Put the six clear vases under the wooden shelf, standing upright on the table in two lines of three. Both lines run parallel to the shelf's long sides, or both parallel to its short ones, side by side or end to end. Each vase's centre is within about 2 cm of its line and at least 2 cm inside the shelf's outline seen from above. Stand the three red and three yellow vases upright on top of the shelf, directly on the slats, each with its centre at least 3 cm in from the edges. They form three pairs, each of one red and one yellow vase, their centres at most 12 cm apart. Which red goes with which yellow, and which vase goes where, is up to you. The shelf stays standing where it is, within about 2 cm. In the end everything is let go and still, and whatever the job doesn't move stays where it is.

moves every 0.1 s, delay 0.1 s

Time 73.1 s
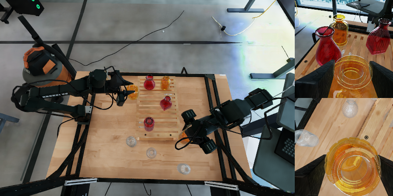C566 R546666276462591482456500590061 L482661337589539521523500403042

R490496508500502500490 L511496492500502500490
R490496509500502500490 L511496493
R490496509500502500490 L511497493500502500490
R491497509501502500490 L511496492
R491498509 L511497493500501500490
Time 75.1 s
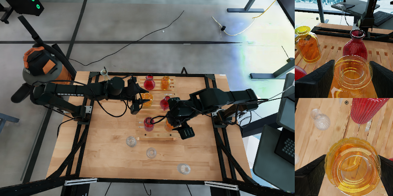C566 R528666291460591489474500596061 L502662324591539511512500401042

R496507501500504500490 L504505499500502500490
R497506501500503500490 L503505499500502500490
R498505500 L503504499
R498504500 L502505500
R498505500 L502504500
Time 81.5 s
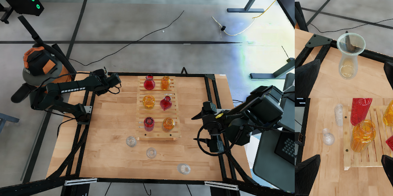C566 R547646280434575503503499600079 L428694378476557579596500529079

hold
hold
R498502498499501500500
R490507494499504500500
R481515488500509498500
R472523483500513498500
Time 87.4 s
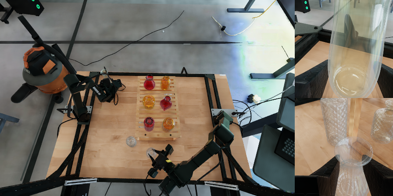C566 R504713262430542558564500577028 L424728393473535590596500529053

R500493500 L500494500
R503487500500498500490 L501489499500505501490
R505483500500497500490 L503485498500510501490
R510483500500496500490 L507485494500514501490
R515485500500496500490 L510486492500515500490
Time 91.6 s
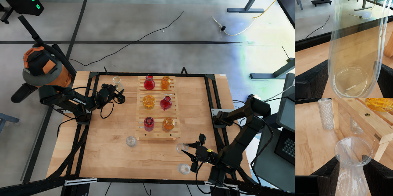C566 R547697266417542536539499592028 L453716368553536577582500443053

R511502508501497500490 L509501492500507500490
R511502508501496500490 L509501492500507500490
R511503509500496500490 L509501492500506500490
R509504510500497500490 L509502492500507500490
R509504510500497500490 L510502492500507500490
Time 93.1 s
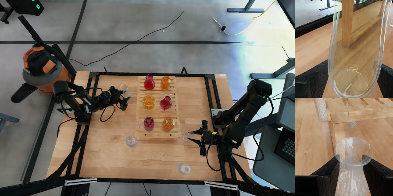C566 R558702283412542521523499597028 L466720357576536554558500419053

R500505513 L509505492500507500490
R500505513500497500490 L509505493501507500490
R499505512500497500490 L509505494501507500490
R499505513500497500490 L509505494500508500490
R499505513500497500490 L510505494500508500490
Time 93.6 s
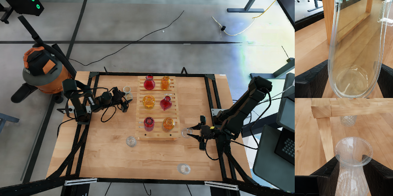C566 R558705288411542517518499598028 L470723354581536546549501413053

R498505513500497501490 L510505494500508500490
R497505512500497500490 L510505494500508500490
R497505512500497500490 L510505495500508500490
R496505512501496500490 L511504497501509499490
R496505512501496500490 L511504497501510500490
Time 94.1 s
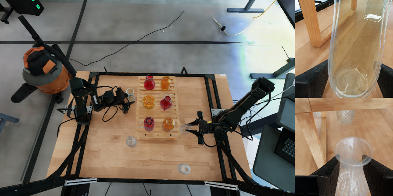C566 R557707295410542512513499599028 L475726351587536533535500406053

R494505511500496500490 L512503498501510500490
R493505510500495500490 L512502499500511500490
R492504509500494501490 L512500501500507500490
R491503508500494501490 L511500502
R488502505500495500490 L511500502
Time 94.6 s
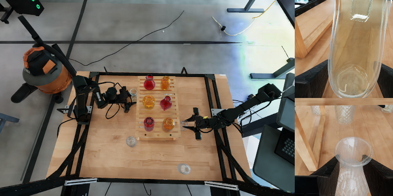C566 R553710301410542505505499600028 L481727350592535519521500402053

R486501503500496500490 L512499503
R486500501 L512499502
R486500500 L512499502
R485500499 L511500502
R486501500 L511500502
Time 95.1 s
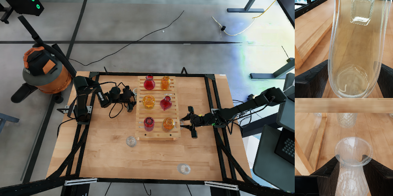C566 R547711302410543501501500600028 L486726351592535519521501402053

R491499500 L507500501
R492500499 L506501501
R491500499 L508500502
R491499500 L508499502
R491499500 L507500501
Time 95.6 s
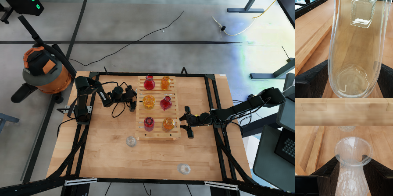C566 R543711302410543501501500600028 L490726352591535519521501402053

R492500499 L507500501
R492500499 L506500502
R493500500 L506499501
R494500500 L505500501
R494500500 L504500500
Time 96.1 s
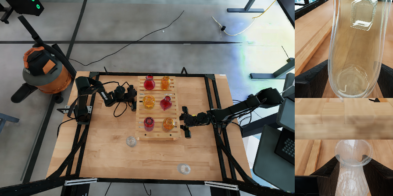C566 R539711302410543501501500600028 L493726353591535519521501402053

R495500499 L504500501
R495499500 L504500501
R496499500 L504500501
R496500500 L503500501
R496500499 L502500501
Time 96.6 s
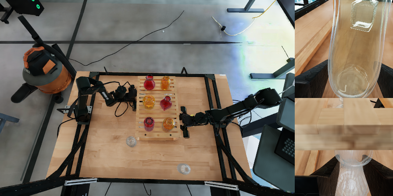C566 R536712302410543501501500600028 L495726353591535519521501402053

R497500499 L503501500
R497502500 L503501501
R497503500 L503501501
R498503500 L503501500
R498503500 L503502500
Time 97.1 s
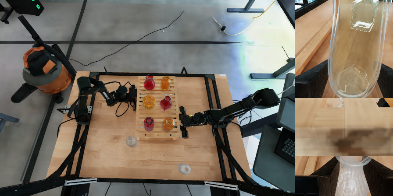C566 R535712302410543501501500600028 L496727353591536519521501402053

R498503499 L503502501
R498503499 L503502501
R498501499 L502501500
hold
hold
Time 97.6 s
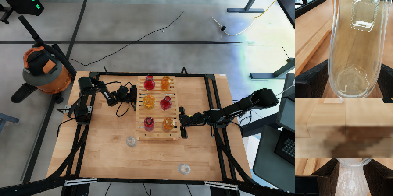C566 R534713302409542501501500600028 L497728353591536519521501402053

hold
hold
R500501500501500500531 L500500500500500499522
R500501500500499500531 L500500500500500499522
R501501500500500500524 L501500500500500500517
R500500501500500500505
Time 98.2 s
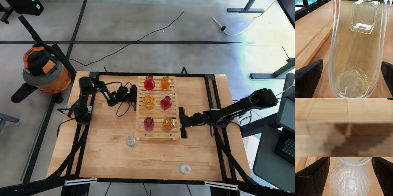C566 R534714302409542501501500600056 L497727353592534520521501402072

hold
hold
hold
R506496499 L494496498
R511492500 L488493497
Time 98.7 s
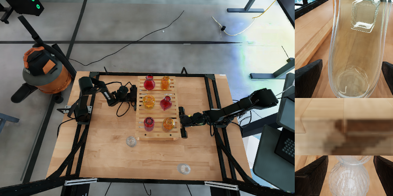C566 R534713302409542500501500600058 L497727353592535520521500402073

R519489500 L480489495
R524485500 L475486495
R527483500500500500521 L472484494500501501506
R528482500500500500521 L472482493500501501506
R526480497500499499513 L472480489
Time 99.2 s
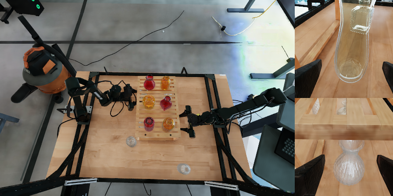C566 R544706302409542500500500600072 L486720351592535520521500402077

R524477494 L474478486
R517474489500497499500 L478477482499501502500
R511473485500496500500 L481476479499501503500
R504472482500494499500 L486476476499502503500
R501472479500493499500 L488477475499501503500
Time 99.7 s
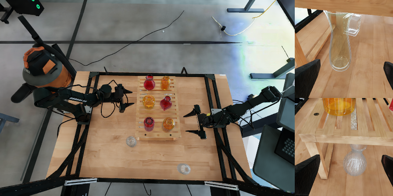C566 R553694296410543495494499600079 L475708343591537518519500402078

R495472477500493499500 L492475471499501503500
R491472472500491498500 L494473468499502504500
R487471472500491498500 L497473468499502504500
R486473471500491499500 L499474469499502503500
R487478475500492499500 L500478473499501503500
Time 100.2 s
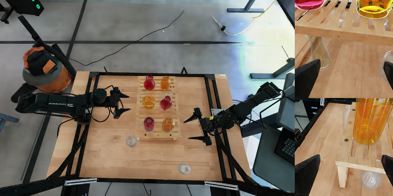C566 R549680284413545483481500598079 L473695328589543514515500401078

R488483480500493499500 L501483477499501503500
R493490490500496499500 L501491488
R498497497 L500497497
hold
hold
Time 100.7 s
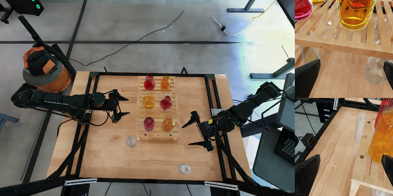C566 R545674277415547475472500596079 L473688321588545513515500401078

hold
L500501496
L502503488500502501500
L502506477499503502500
L502509466498503502500
L500510458498503502500
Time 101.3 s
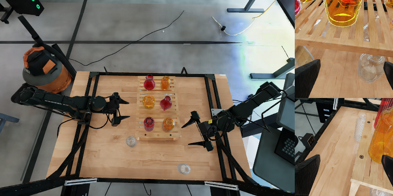C566 R545674277415547476473500596079 L473690314588547510511500401078

L497510452499504502500
L492510449500505501500
L488508447500505500500
L484508450500505499500
L482505455500505498500
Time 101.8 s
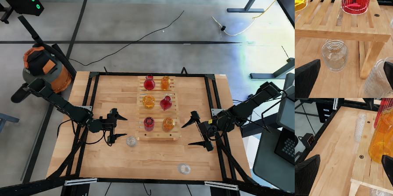C566 R545674277415547476473500596079 L471694292587548503504500400078

L482504463500504498500
L485502473500503498500
L490501484
L496501494
hold
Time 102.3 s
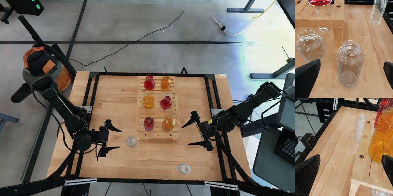C566 R545674277415547476473500596079 L463696275589545497497500400078

hold
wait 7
R503515479502491498500
R518547435504469494500
R540573407506453491500
R546563424505458492500
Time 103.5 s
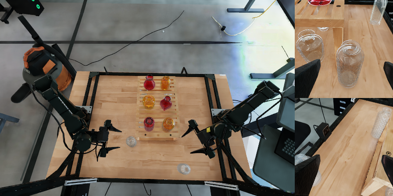C566 R550686262426552457449499586079 L463696275589545498497500400078

R526530466502480496500
R505506494500496499500
hold
hold
hold
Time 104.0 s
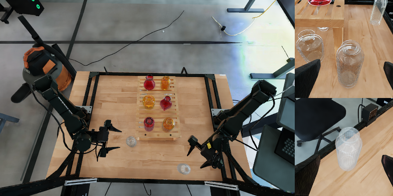C566 R559697248444557440427500569079 L463696275589545498497500400078

R497504497499500501494 L504504500500501498500
R495508494498500503494 L507507500500501496500
R494510493497500503500 L509510499500500496500
R493510494497500503500 L509510499500500496500
R493511493497500503500 L509510500500500495500
R493511493497500503500 L509510500500500495500
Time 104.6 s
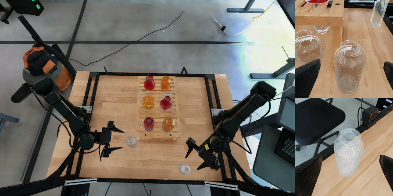C566 R557701246441553439428500569074 L466699275591541497497500400078

R493511493497500503500 L509511499500500496500
R493510493496500503500 L509510499500500496500
R493511493497500503500 L510510499500500496500
R493510493497500503500 L509510500500500496500
R493510493497500503500 L509510499500500495500
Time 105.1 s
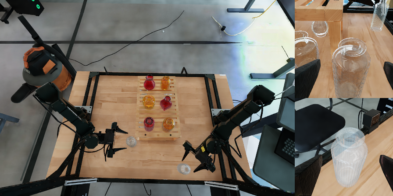C566 R553706242439546436428500569074 L471705274594533497497500400078

R494511493497500503500 L509510499500500495500
R494511493497500503500 L509510500500500496500
R494510494497500503500 L508510500500500496500
R496506496 L506506499
R497506497498500501500 L505505500500500498500
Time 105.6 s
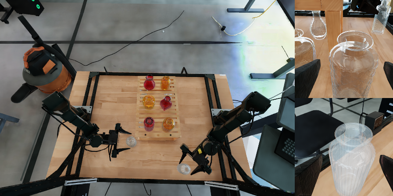C566 R550712238437539433427500569074 L475710274597525497497500400078

R496507496498500501500 L506507500500500498500
R496505497 L505505499
R497503497499500501500 L504503499500500498500
R497504497 L503503499
R498503498499500501466 L502502500500500499463
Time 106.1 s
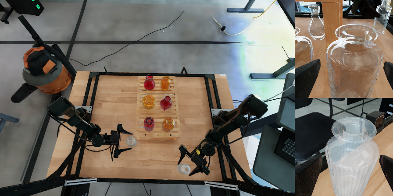C566 R548714237436537433428500569074 L477712274597523497497500400078

R499500500499500501466 L501500500500500499463
R501500500500500500478 L500500500500500499475
R500500500500500500486 L500500500500500500486
R500500500500500500486 L500501500500500500486
R500500500500500500486 L501500500500500500486
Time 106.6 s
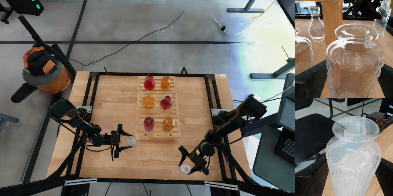C566 R548715237436535432428500569054 L478713274598521497497500400056

R500495500 L500497500
R500490500500501500490 L500494500
R501484506500506500490 L499488500500504500490
R503479512500511500490 L498484500500507500490
R502487510500509500490 L498490500500505500490
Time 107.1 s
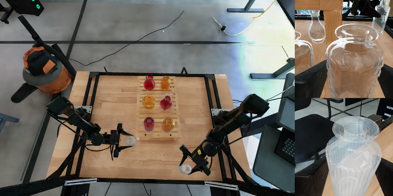C566 R549712237434536434429500570054 L478710274598522496496500400056

R501496503500503500490 L500496499
hold
L500498499
hold
hold
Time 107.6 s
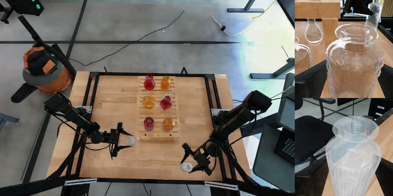C566 R549709240429537439435500576054 L477708274597522491491500400056

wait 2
R501497506500502500490 L498496501500502500490
R503495510499503500490 L496493501501505500490
R504495513500504500490 L495493502501506500490
R504497514500504500490 L494493502500506500490
R504497514 L493493503500505500490
R504498514500502500490 L492495503500505500490
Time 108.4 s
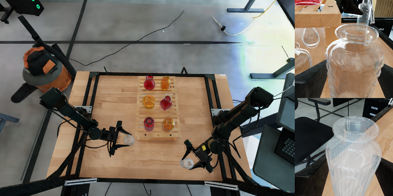C566 R551706245426536443439499579054 L475705275596522484483500401056

R503497515500503500490 L492496504500505500490
R504498514 L492496506500505500490
R504499515501502499490 L493496507501504500490
R504499514 L494497507501504500490
R504499514500501500490 L496498508500503500490
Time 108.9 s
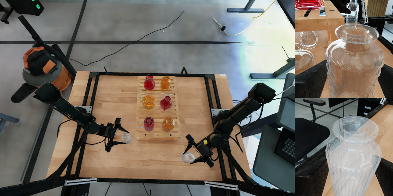C566 R552705252424536446442500581054 L471703278595523476476500403056

R504499515500501500490 L498498509500503500490
R503499515500502500490 L498498510500503500490
R503499514 L498498509
R503499513 L499499509500502500490
R502499514501501500490 L500499509501502499490
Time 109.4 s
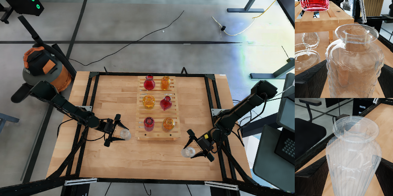C566 R554704259423535447444500583054 L470702283593523472472500404056

R502500515 L501499510500502500490
R503500514500501500490 L500500509500502500490
R503500514 L501500510
R502500515500501499490 L500500509
R502500516 L501499510500502500490
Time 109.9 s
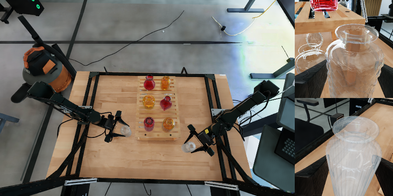C566 R555703266422535448445500583054 L470702288593523470470500405056

R502499514500501500490 L501500510
R502500514 L501500509
R502500514500501500490 L501500509
R501501514 L501500510
R501501514501501500490 L502500510
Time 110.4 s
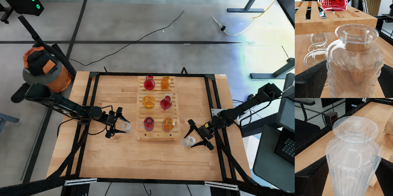C566 R556703273421536450446501584054 L471702293592523469468499405056

R501500514 L502500509
R501500514500501500490 L501500510501500499490
R501501514 L501502510
R501501514500501500490 L501501510
R501501514 L501501509
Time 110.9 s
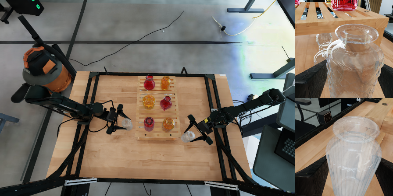C566 R556702280420535451448501585054 L472702298593522469469500405056

R501501515500502499490 L501501510
R501500514 L501501510
R501500514 L501502510
R501501514500501500490 L501502510
R500501514 L501502510500499500490
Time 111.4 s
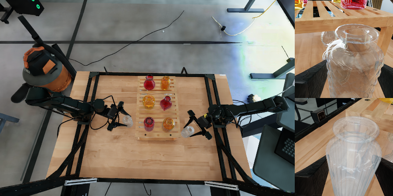C566 R556703287420536453450501586054 L472703303592522469469499405056

R500502513501501500490 L501502510
R500502514501502500490 L501501509
R500502514 L501502510501499500490
R500501514500502500490 L501502509
R500501514 L502502510
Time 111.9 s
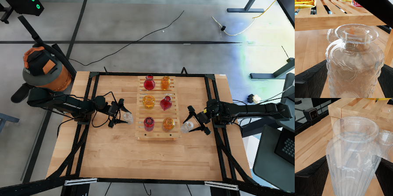C566 R556703294418536455453501588054 L472704308593523471470499404056

R501503514500501500490 L502502510500499500490
R500503514499502500490 L501502510
R500503513 L501503509500498500490
R500503514500502499490 L501503509
R500503514500502500490 L500503509
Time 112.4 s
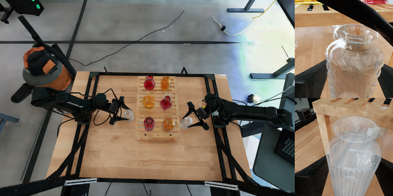C566 R556704301416535458455502589054 L473705313594523473473499404056

R500504514500502500490 L500503510500498500490
R500504514500502500490 L501504510
R500504514500503500490 L501504510500498500490
R500503514 L501504510500498499490
R500504514500503499490 L502503509500497499490
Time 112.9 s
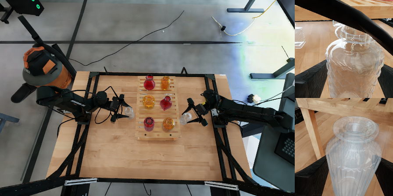C566 R556705308415535461459501591054 L473707318595523476476499403056

R500504513 L501503509
R500505513500503500490 L502504509500497500490
R500504514500503500490 L503504510500496500490
R500505513500503500490 L503504509500496500490
R499505513500503500490 L503504510500495500490
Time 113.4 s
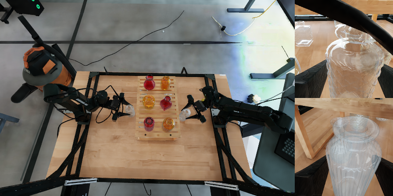C566 R556707314413535465463501593054 L474709322596522481481500402056

R500506513500503500490 L505503508500494500490
R499505513500504500490 L506503509500493500490
R499506513500505500490 L508503507500492500490
R498506513500505500490 L509502506500491499490
R498507513499506499490 L510501503499492500490
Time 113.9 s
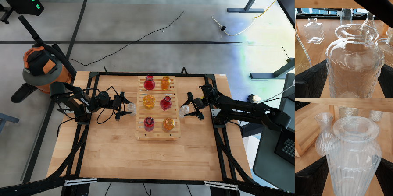C566 R555709321411535471469500595054 L476711326597523491491500400056

R497507513499506500490 L511500502499494500490
R494506513499508500490 L511500500
R493505512499510500490 L511499500
R490504507500510500490 L511499500
R488504504499511500490 L510500500
